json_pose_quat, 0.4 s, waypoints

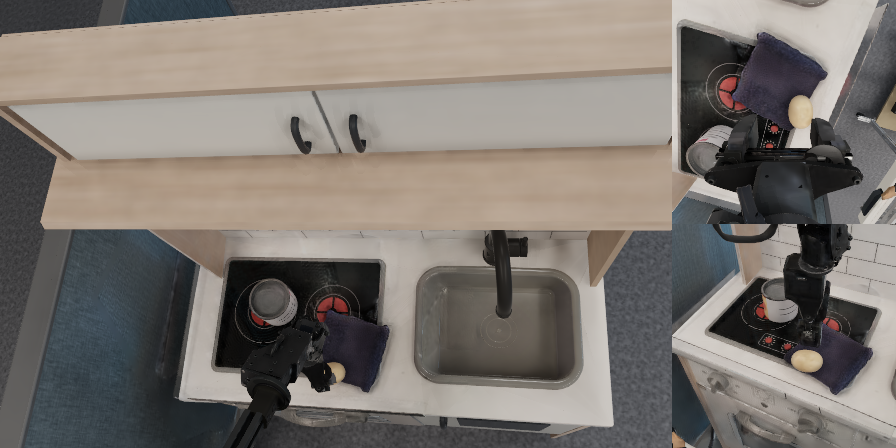R 274 -29 95, 9 4 -100, -95 -28 -10, 56. Camera 156 -246 951, 34 23 -91, 11 -97 -21
{"arm": {"position": [0.274, -0.029, 0.095], "rotation": [0.042, -0.800, 0.598, -0.024], "gripper": 0.056}}

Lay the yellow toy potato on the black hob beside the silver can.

{"arm": {"position": [0.258, -0.026, 0.067], "rotation": [0.011, -0.806, 0.592, -0.005]}}
